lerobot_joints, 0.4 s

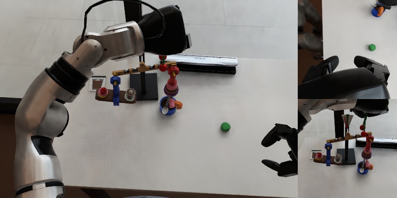R joints 38 -59 -31 -33 6 24 14, 196 -272 126, 16 55 -82, 98 -16 8, 31, tips -14 58 126, -14 97 123, -48 37 56. L joints -94 34 -50 29 51 -36 -6, 390 -32 287, 51 2 -86, 3 -100 0, 4, tips 18 80 118, 22 90 123, 51 42 48. Camera 0 -6 709, 50 1 -86, 1 -100 -1
{"right_j1.pos": 38.0, "right_j2.pos": -59.3, "right_j3.pos": -31.1, "right_j4.pos": -32.6, "right_j5.pos": 6.4, "right_j6.pos": 23.5, "right_j7.pos": 13.6, "right_grip.pos": 33, "right_thumb_x.pos": -13.7, "right_thumb_y.pos": 57.6, "right_thumb_z.pos": 126.1, "right_index_x.pos": -13.9, "right_index_y.pos": 96.8, "right_index_z.pos": 123.2, "right_middle_x.pos": -48.0, "right_middle_y.pos": 36.6, "right_middle_z.pos": 56.1, "left_j1.pos": -94.3, "left_j2.pos": 33.9, "left_j3.pos": -49.8, "left_j4.pos": 28.6, "left_j5.pos": 50.6, "left_j6.pos": -35.6, "left_j7.pos": -6.4, "left_grip.pos": 4, "left_thumb_x.pos": 18.2, "left_thumb_y.pos": 79.9, "left_thumb_z.pos": 118.4, "left_index_x.pos": 21.9, "left_index_y.pos": 90.1, "left_index_z.pos": 122.7, "left_middle_x.pos": 50.9, "left_middle_y.pos": 42.4, "left_middle_z.pos": 47.7}

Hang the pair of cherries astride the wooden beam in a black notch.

{"right_j1.pos": 38.0, "right_j2.pos": -59.3, "right_j3.pos": -31.1, "right_j4.pos": -32.6, "right_j5.pos": 6.4, "right_j6.pos": 23.5, "right_j7.pos": 13.6, "right_grip.pos": 31, "right_thumb_x.pos": -13.6, "right_thumb_y.pos": 58.1, "right_thumb_z.pos": 126.0, "right_index_x.pos": -13.8, "right_index_y.pos": 96.2, "right_index_z.pos": 123.0, "right_middle_x.pos": -48.0, "right_middle_y.pos": 36.6, "right_middle_z.pos": 56.1, "left_j1.pos": -94.7, "left_j2.pos": 32.6, "left_j3.pos": -51.6, "left_j4.pos": 32.9, "left_j5.pos": 53.6, "left_j6.pos": -36.6, "left_j7.pos": -3.6, "left_grip.pos": 0, "left_thumb_x.pos": 18.3, "left_thumb_y.pos": 79.8, "left_thumb_z.pos": 118.4, "left_index_x.pos": 22.0, "left_index_y.pos": 90.4, "left_index_z.pos": 122.8, "left_middle_x.pos": 50.8, "left_middle_y.pos": 42.4, "left_middle_z.pos": 47.5}
